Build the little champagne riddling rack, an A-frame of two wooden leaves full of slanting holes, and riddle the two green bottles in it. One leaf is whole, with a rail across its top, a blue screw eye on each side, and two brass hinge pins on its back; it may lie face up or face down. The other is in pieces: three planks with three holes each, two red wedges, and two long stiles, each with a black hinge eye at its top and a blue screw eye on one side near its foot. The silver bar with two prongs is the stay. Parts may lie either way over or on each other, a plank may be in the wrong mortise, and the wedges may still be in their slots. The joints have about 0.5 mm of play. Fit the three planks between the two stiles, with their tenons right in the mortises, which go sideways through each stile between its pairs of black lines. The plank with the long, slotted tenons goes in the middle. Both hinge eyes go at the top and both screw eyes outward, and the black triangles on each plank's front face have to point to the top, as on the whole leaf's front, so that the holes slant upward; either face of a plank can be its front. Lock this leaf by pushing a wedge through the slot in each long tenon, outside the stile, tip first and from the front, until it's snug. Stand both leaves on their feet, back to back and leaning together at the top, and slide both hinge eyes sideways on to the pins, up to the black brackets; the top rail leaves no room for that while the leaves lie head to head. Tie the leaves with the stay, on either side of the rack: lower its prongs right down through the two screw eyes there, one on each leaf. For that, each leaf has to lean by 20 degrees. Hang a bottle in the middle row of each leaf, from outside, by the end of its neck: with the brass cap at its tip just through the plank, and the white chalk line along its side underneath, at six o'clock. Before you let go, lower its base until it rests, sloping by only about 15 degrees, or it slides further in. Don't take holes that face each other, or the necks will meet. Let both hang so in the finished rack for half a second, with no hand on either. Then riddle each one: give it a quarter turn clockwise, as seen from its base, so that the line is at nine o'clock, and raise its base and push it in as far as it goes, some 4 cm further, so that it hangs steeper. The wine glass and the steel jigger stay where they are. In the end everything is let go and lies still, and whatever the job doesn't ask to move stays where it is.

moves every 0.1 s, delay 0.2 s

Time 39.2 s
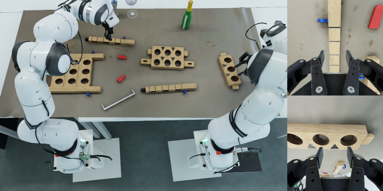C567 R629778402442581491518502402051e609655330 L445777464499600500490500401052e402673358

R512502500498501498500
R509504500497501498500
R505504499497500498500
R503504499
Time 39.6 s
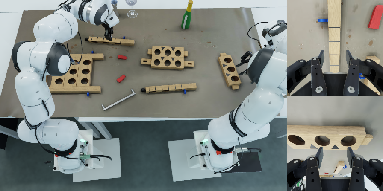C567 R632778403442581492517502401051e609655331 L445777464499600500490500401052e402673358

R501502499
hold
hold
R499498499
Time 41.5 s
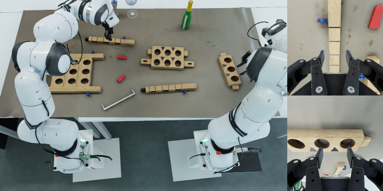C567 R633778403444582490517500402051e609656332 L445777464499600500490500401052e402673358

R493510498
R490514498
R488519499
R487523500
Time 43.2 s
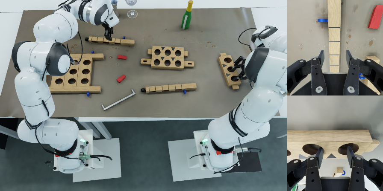C567 R625787400444582488518498402051e608656333 L445777464499600500490500401052e402673358

R501508504
R502504503
R502500503
R502497503
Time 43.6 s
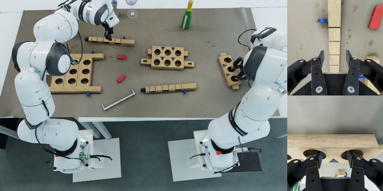C567 R624790400443582490517500401051e607657335 L445777464499600500490500401052e402673358

R502496503
R501497501
R500497500
R500498499
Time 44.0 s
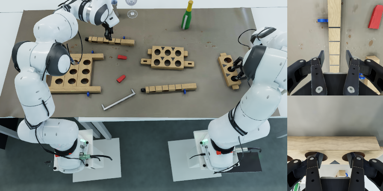C567 R624790402443582491517501401051e607657336 L445777464499600500490500401052e402673358

R500498499
R500498498
R500498498
R499498498
R499498499
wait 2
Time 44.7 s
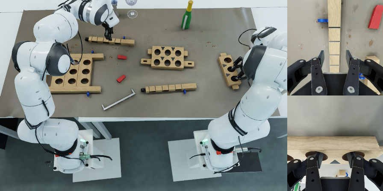C567 R625790401443582491517501401051e607657336 L445777464499600500490500401052e402673358

hold
R500499500500500499460
R500500500500500499460
R500500499500500499460
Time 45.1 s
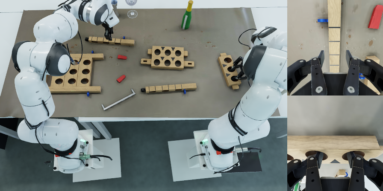C567 R624790401443582491517501401050e607657336 L445777464499600500490500401052e402673358

R500500499500500499465
R500500499500500499466
R500500499500500499466
R500500499500500499466
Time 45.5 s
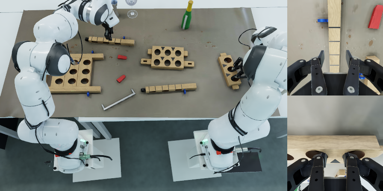C567 R624790401443581491517501401034e607657336 L445777464499600500490500401052e402673358

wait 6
R500496499
R500492499
R498478499500498500490
R495465499501496500490
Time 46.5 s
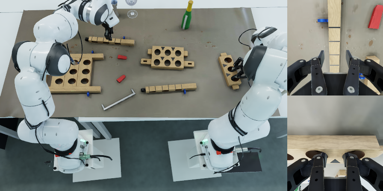C567 R625789401443582491516501401034e608656334 L445777464499600500490500401052e402673358

R490444499504493500490
R485427498506491500490
R479418498510485499490
R474415497513480498490
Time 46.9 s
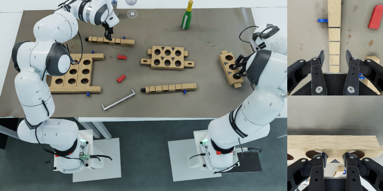C567 R624779402446584490522503403034e608654325 L445777464499600500490500401052e402673358

R466430496517470496490
R460446495520463494490
R453470494523452492490
R450488494525444491490
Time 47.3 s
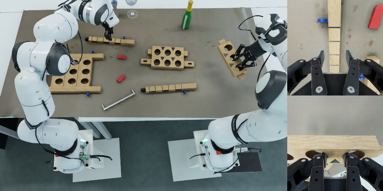C567 R616756403453588493546517413034e610652305 L445777464499600500490500401052e402673358

R449499495525440490490
R449504496524437489490
R450503495521436488490
R450502496519435488490
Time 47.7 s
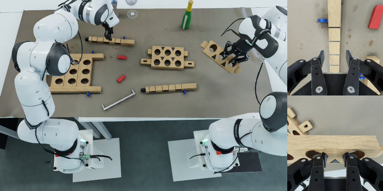C567 R601752402468595493588527460033e611653294 L445777464499600500490500401052e402673358

R451500496515434487490
R452500497513433486490
R453501498511433486490
R453501499511433486490
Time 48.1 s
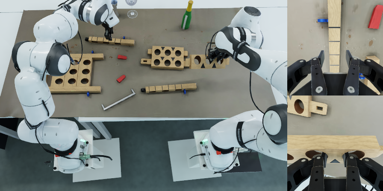C567 R585753402487599497595514529033e612653291 L445777464499600500490500401052e402673358

R453502499511433487490
R453501499512433488490
R454501498513433488490
R454501498513434487490
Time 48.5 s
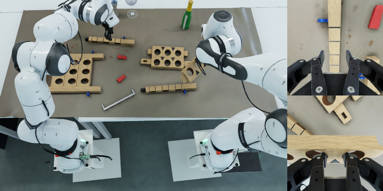C567 R568753403500600507555494584033e613653291 L445777464499600500489500401052e402673358

R455501497513434485490
R454501497513434483490
R454501498513435479490
R454501499512437476490
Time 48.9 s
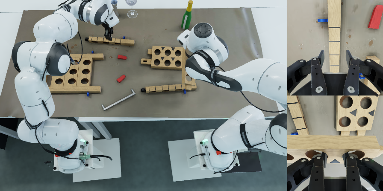C567 R553752403503597525488475596033e615654292 L445777464499600500489500401052e402673358

R455503500512439473490
R455506502512440471490
R457522505511446471490
R460536507509452471490
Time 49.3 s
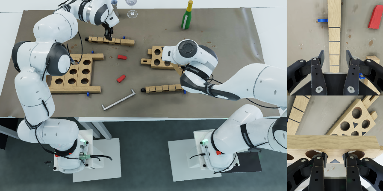C567 R538751401503590544427472562033e614653294 L445777464499600500489500401052e402673358

R466558508506462474490
R471574509504470477490
R479579511502479482490
R484580513501486486490
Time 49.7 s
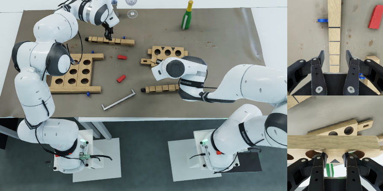C567 R526761400501583556403487521033e606652301 L445777464499600500489500401052e402673358

R489565515500492490490
R491551517500496493490
R493534518500498495490
R495522517500500497490
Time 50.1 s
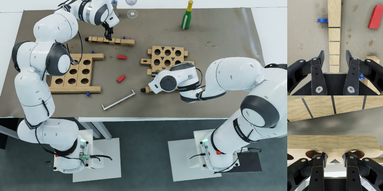C567 R523781399502582557400497508034e593651312 L445777464499600500489500401052e402673358

R497513516
R498508515
R499506515
R500506514
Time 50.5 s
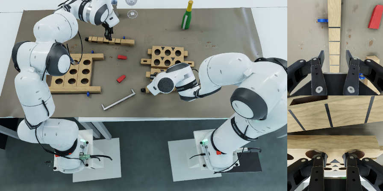C567 R522785400503582557400498507034e588652317 L445777464499600500489500401052e402673358

R500507514
R500507514
R500507513
R500506509
R500504505
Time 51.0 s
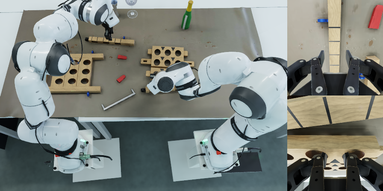C567 R522786402503582557400499508034e587653318 L445777464499600500489500401052e402673358

R500501502
R501498500
R502497499
R502497499
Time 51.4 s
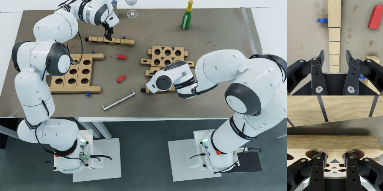C567 R521788403504582557400500508034e585653321 L445777464499600500489500401052e402673358

R502497499
R502497499
R502497499
R502497498
R502497498
R502497498
R502497498
R502498498
R502499498
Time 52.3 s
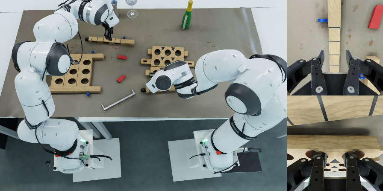C567 R521787404504582557400500508034e585653321 L445777464499600500489500401052e402673358

R502500498
hold
hold
hold
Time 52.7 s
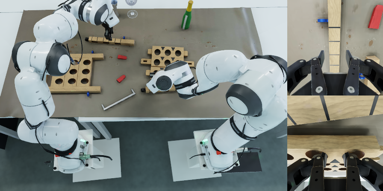C567 R522787403504582557400500508034e586653320 L445777464499600500489500401052e402673358

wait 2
R499501501
R499502501
R500504502
R500506503500499499490
R500508505
R501510506
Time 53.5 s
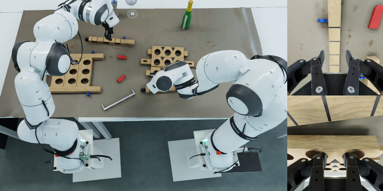C567 R522787403504581558400500507034e586653320 L445777464499600500489500401052e402673358

R501510507
R500511508
R500511508
R499511508
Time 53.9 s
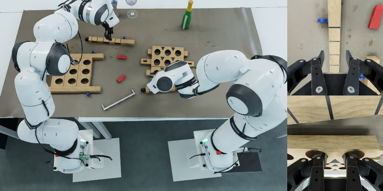C567 R523787404504581559400501507034e586653320 L445777464499600500489500401052e402673358

R498511507
R497511507
R496510506
R496510507
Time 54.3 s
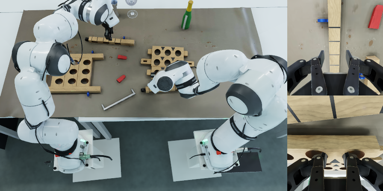C567 R523787404505581559400501507034e585653321 L445777464499600500489500401052e402673358

R496510507
R496509506
R496507505
R497504502
R498501500
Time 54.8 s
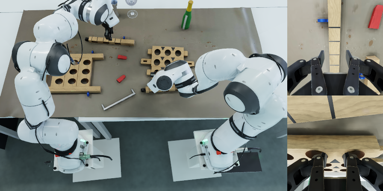C567 R523789406506581558400502507034e584654322 L445777464499600500489500401052e402673358

hold
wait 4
R500501498
R500501498
R500501498
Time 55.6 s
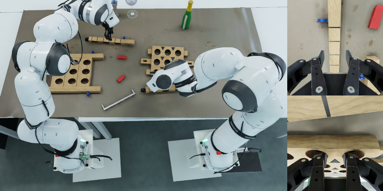C567 R522789406504582558400501507033e583654323 L445777464499600500489500401052e402673358

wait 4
R501501499
hold
hold
hold
R501501499500500500518 L500503500
R501501499500501500518 L500505500
R501501499500501500518 L499511501
R501500499500501500513 L499517501
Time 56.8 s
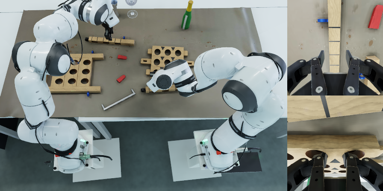C567 R522789406504582557400501507038e583654323 L445777464499600500489500401052e402673358

R500497500 L499523501
R499494499 L499528502
R499489496 L499529503
R498484493 L499528503
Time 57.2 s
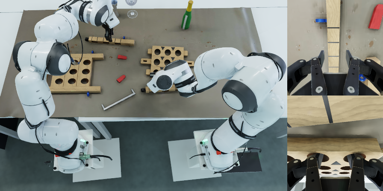C567 R523790405505582557400501507051e583654323 L445781464500600499489499401052e402674360

R498472487501502501500 L499524503
R499460481500504502500 L498520503
R502445478500509505500 L498516502
R506434477500514508500 L498512502
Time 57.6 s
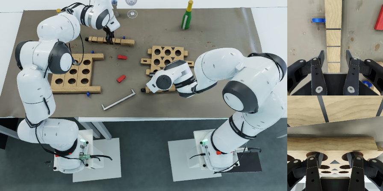C567 R521788404504583556400499509051e586653320 L445788464500600498489498401052e402677362

R511433479500525514500 L499509502
R514438480498534519500 L499507502
R516456480497543525500 L499506502
R515472480495550529500 L499505502
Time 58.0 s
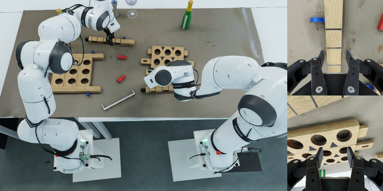C567 R521771400504584554406485530051e594651309 L445789464500600498489498401052e402677363

R514486480494555530500 L499505502
R513494481493557530500 L499505501
R512496482493559530500 L499504500
R512495483493560529500
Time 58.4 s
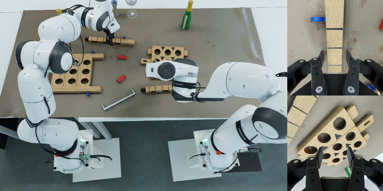C567 R523765397504588547443463574051e600651302 L444790465500600500489500401052e402677363

R514494484494561527500
R514493484494562526500
R513493483494562525500
R513493483493562524500
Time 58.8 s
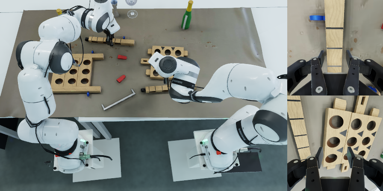C567 R525766394504592539510461591051e601651300 L444791465500600500490500401052e402677363

R512493482493563523500
R512493482493563521500
R511493482493564520500
R510493482492564519500
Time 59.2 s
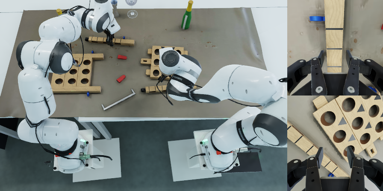C567 R528766392503595530573477565051e601651297 L444791464499600500490500401052e402677363

R510492482492564517500
R509492483492565516500
R508491483492565514500
R506491483492565513500
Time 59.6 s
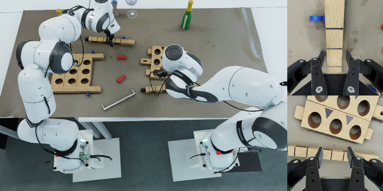C567 R531766389503598522600496504051e600652294 L444791464499600500490500401052e402677363

R505491483492565511500
R504491483491565510500
R504497483491564509500
R503504483491563508500
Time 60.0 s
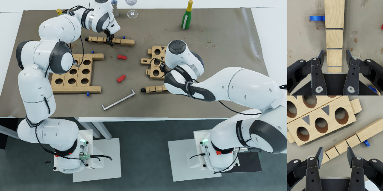C567 R534766386503599513579505439051e598652292 L444791465499600500490500401052e402677363

R503514483492555507500
R502522484493548505500
R500526485494535504500
R497527489495525504500
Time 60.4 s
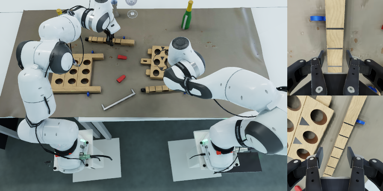C567 R537770383502600505529504404051e595652292 L444791465499600500490500401052e402677363

R494519492496514504500
R493511494497508503500
R492504494497504503500
R491500494498502503500
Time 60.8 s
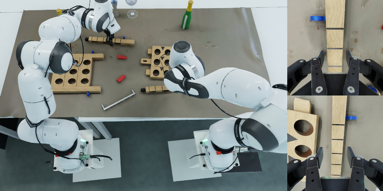C567 R538776382502600502510502400051e593652293 L444791465499600500490500401052e402677363

R491499495498501503500
R491498495498501503500
R493498496
R495498498
